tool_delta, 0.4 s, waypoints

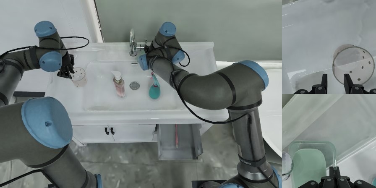R 66 968 743, -22 96 15, 78 27 -56, 3. L -359 852 554, 0 100 0, 24 0 97, 29. Camera 972, 1 89 46, 100 -1 0

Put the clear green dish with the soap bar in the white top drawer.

R499502496498500500497 L500500500500500500501
